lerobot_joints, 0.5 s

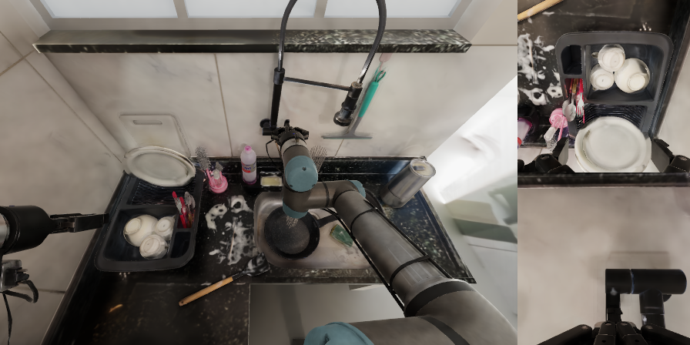R joints 94 -70 102 -192 -94 2, 749 -133 369, 94 0 -34, 0 100 0, 0. L joints 73 -126 112 -103 -82 -16, 375 365 428, 48 -1 -87, -1 100 -2, 88. Camera 199 -33 866, 57 0 -82, 0 -100 0
{"right_j1.pos": 94.2, "right_j2.pos": -70.4, "right_j3.pos": 102.2, "right_j4.pos": -191.6, "right_j5.pos": -94.2, "right_j6.pos": 1.7, "right_grip.pos": 0, "left_j1.pos": 72.6, "left_j2.pos": -126.5, "left_j3.pos": 111.8, "left_j4.pos": -103.4, "left_j5.pos": -82.3, "left_j6.pos": -16.3, "left_grip.pos": 100}

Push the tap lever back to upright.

{"right_j1.pos": 94.2, "right_j2.pos": -69.8, "right_j3.pos": 101.3, "right_j4.pos": -191.3, "right_j5.pos": -94.2, "right_j6.pos": 1.7, "right_grip.pos": 0, "left_j1.pos": 72.6, "left_j2.pos": -126.5, "left_j3.pos": 111.8, "left_j4.pos": -103.4, "left_j5.pos": -82.3, "left_j6.pos": -16.3, "left_grip.pos": 100}
